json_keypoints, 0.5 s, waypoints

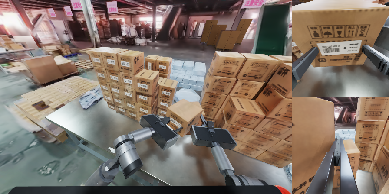R 534 -318 333, 99 -15 -5, -15 -99 0, 0. L 483 -151 336, 55 -74 -39, -80 -60 0, 77. Base. Head 0 36. Camera 141 -1 754, 81 0 -58, 0 -100 0
{"right": {"points": [415.2, -300.1, 339.6, 535.2, -307.8, 333.1, 532.3, -327.5, 333.1]}, "left": {"points": [416.1, -62.5, 382.7, 443.8, -180.3, 336.7, 521.4, -121.7, 336.2]}, "base": [0.0, 0.0, 0.000], "head": [0.000, 0.628]}

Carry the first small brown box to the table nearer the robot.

{"right": {"points": [405.3, -304.3, 313.4, 525.2, -313.6, 306.9, 522.0, -333.3, 306.9]}, "left": {"points": [409.6, -67.6, 359.1, 435.9, -184.6, 310.8, 513.2, -127.8, 310.6]}, "base": [0.0, -0.1, 0.000]}
